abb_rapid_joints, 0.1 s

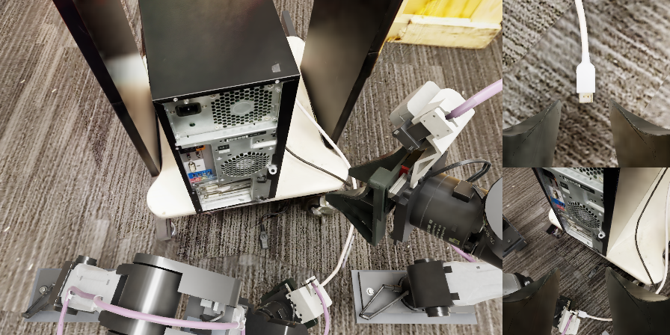R joints 93 46 73 -56 40 26, 87 -106 512, 61 70 -38, 73 -68 -9, 46. L joints -102 132 46 36 -31 -30, -14 -90 50, 39 -64 -66, -87 -49 -3, 48. Camera -75 9 895, 43 0 -90, 0 -100 1
T_ROB_R: MoveAbsJ [92.7,46.2,72.8,-56.4,39.6,25.5], vmax, fine, tool0;
T_ROB_R: g_MoveTo 45.5;
T_ROB_L: MoveAbsJ [-102.4,132.2,45.7,36.1,-30.9,-30.2], vmax, fine, tool0;
T_ROB_L: g_MoveTo 48.4;

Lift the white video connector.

T_ROB_R: MoveAbsJ [92.6,45.8,73.0,-56.0,40.1,25.3], vmax, fine, tool0;
T_ROB_R: g_MoveTo 45.3;
T_ROB_L: MoveAbsJ [-102.6,132.6,46.3,36.4,-31.2,-30.5], vmax, fine, tool0;
T_ROB_L: g_MoveTo 48.1;
